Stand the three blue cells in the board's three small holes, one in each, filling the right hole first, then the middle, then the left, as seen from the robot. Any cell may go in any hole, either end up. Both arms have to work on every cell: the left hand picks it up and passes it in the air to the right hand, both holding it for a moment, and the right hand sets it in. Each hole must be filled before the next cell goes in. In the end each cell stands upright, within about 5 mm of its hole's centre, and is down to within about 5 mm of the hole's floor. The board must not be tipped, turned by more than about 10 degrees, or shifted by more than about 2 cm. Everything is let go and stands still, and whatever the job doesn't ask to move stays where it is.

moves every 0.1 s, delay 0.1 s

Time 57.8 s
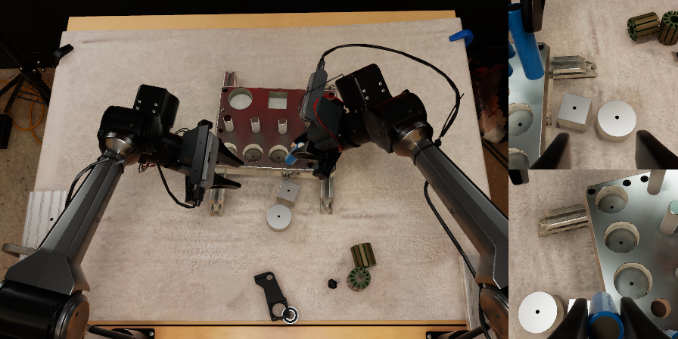C569 R505706342441580508526510596018 L482704327576565492490499401034

R502510523490506479490
R502512521490506479490
R502512518491506480490
R502510512493505485490
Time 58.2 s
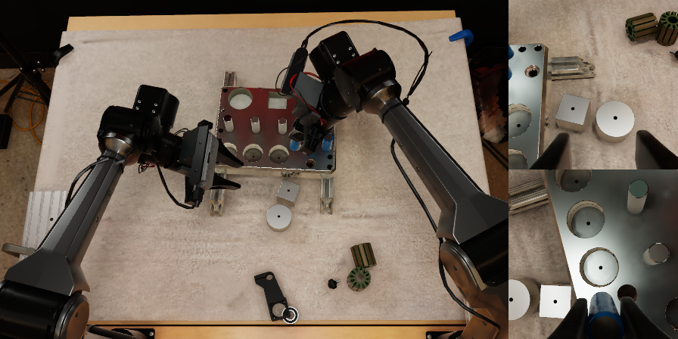C569 R505709351460592502533512594018 L482704326576565491489499401034

R501511507495504489490
R500511504496503492490
R500511503497502494490
R499511503497502494490
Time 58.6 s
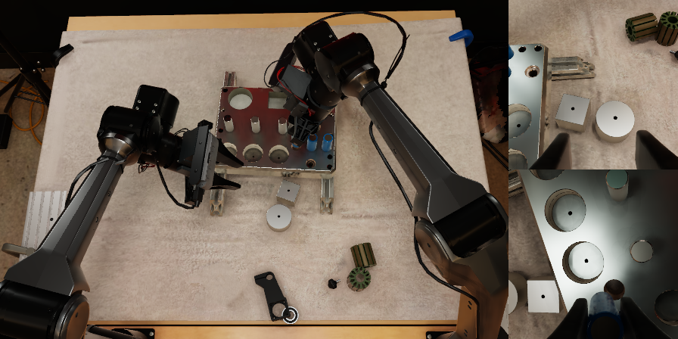C569 R504712353469595498537514592018 L482704326576565491489499401034

R500510503498502495490
R500509503498502495490
R499509502498502495490
R500506501498501496490
